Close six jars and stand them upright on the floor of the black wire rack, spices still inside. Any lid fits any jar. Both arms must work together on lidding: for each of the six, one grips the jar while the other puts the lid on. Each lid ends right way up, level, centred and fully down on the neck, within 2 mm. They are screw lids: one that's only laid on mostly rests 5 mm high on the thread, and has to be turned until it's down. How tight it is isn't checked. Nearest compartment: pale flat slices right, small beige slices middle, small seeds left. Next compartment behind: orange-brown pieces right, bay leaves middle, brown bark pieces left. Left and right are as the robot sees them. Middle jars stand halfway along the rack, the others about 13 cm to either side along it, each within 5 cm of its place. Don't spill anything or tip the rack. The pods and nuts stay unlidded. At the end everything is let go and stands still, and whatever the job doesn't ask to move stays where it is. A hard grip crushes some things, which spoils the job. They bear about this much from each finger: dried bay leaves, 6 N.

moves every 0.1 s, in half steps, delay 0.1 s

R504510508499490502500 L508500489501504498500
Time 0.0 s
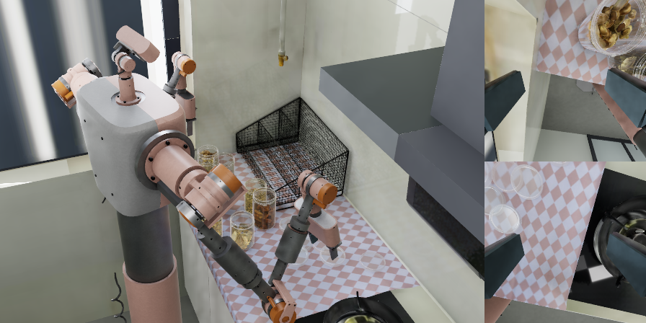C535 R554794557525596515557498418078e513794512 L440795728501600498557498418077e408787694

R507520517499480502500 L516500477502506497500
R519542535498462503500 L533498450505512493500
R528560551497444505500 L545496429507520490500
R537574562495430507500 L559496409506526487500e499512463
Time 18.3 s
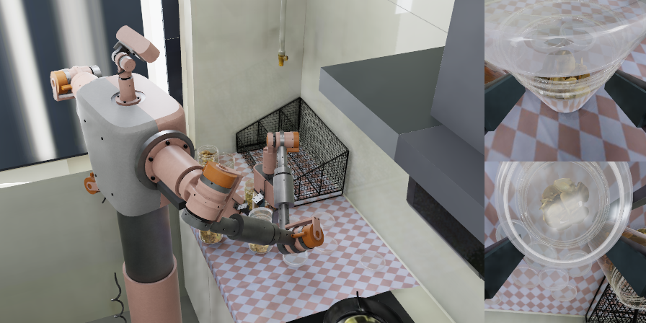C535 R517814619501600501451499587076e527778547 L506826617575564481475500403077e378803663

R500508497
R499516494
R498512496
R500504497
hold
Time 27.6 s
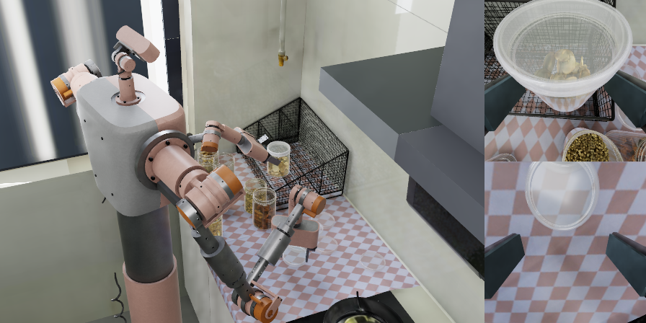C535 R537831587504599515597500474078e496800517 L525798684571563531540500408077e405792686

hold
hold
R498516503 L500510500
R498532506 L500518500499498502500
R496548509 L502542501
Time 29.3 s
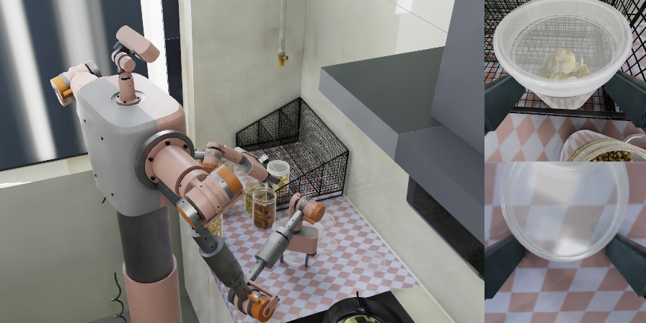C535 R538843594504599515596500473076e493801518 L525819684571564530540499408077e398795686

R500500500500500500494
R500500500500500500504
hold
hold
R501482496500496500500 L500500500500500500514
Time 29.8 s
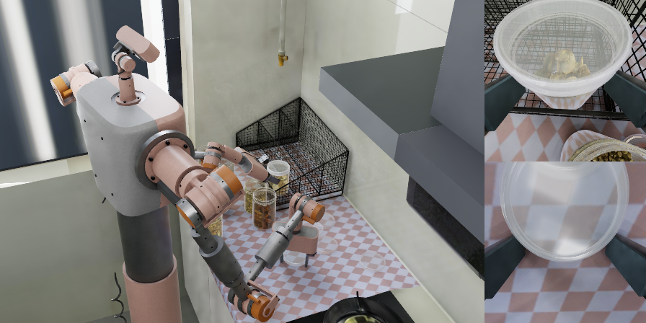C535 R538843594504599515596500473076e494800518 L525819684571564530540499408077e398795686

R503464492
R504442491496464499500 L489490495
R502428490493432500500 L479482492
R510424490490414498500 L474474489
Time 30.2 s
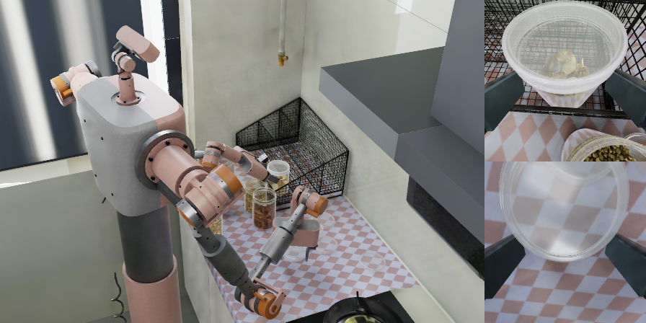C535 R537835592500599514600500494076e501798520 L524817684571564531541499409078e397795686

R514424488488400496500 L470470487
R517422490489398495500 L468460480497512508500
R517422490491396491500 L464452475495520514500
R514430490492408490500 L448470466491532523500e506490526
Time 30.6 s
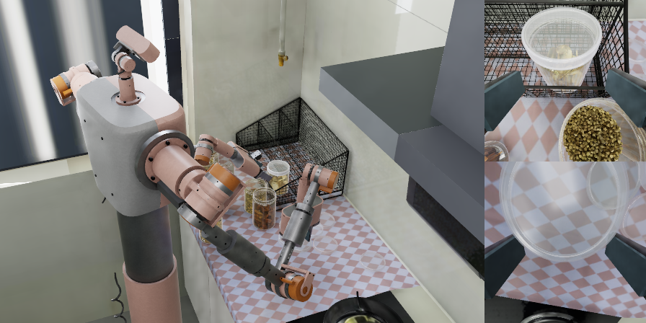C535 R539818590496600505576500566076e520790522 L517811680569567526535500406078e396796688

R512440489494420491500 L432496457490546535500e506488536
R509460494497446493500 L428508459492546536500
R507474497499470494500 L434512461497542532500
R504488498500486497500 L453512472499530522500
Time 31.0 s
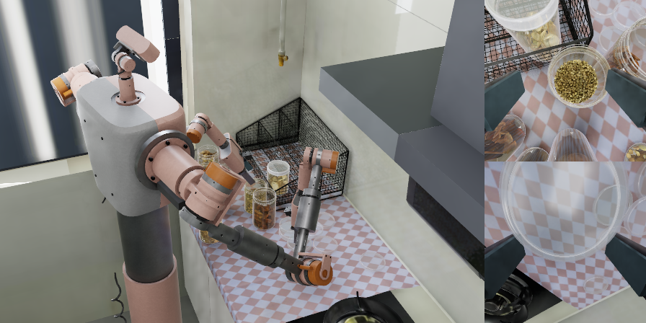C535 R541808589500600501533499594076e532782523 L503811671555584502504500400078e398793694

R503496500 L473506483500518514500
L487502494500508507500
hold
hold
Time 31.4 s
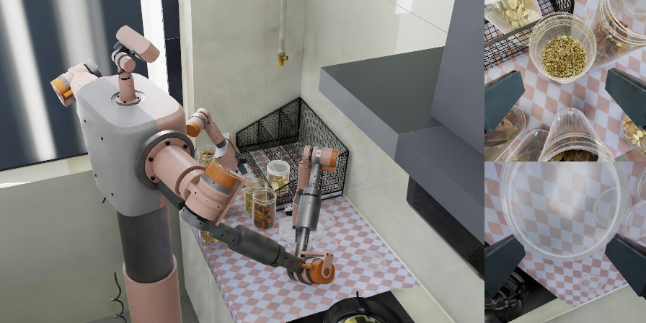C535 R541807588501600501530499595076e533781523 L497812668547588496492500400078e399791698

hold
L503516500
L506532499
L508548499
L511558498
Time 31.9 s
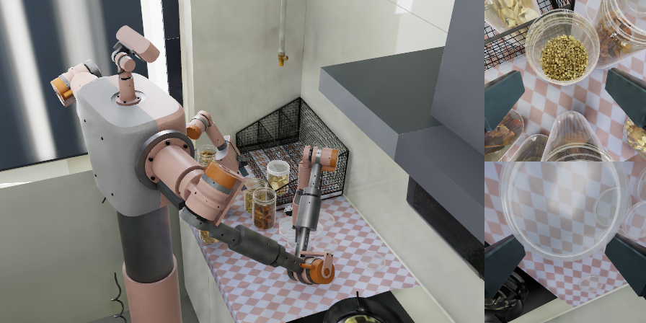C535 R541807588501600501530499595076e533781523 L499816668547588496492500400078e398792697

L516544499e491510479
L518526498e501506478
L517512497
L511506498
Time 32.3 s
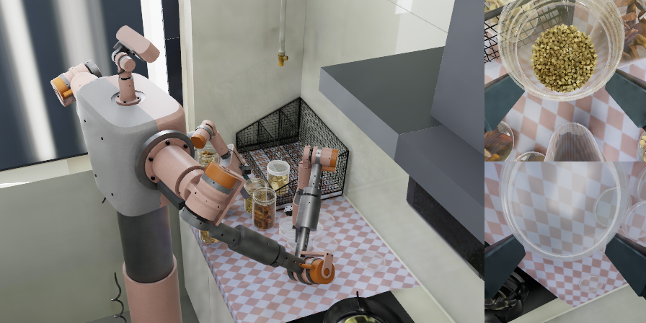C535 R541807588501600501530499595076e533781523 L502824668547588496492500400078e397793695

L506502499
hold
L500500500500500500494
L501500498500500500494
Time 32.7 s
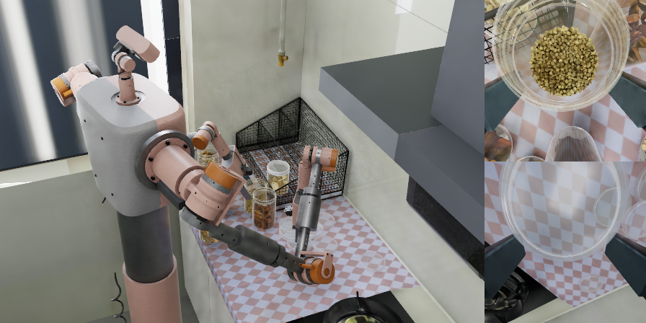C535 R541807588501600501530499595076e533781523 L502824668547588496492500400078e397793694

L501500498500500500489
L500500500500500500494
L500500500500500500494
L500500500500500500494
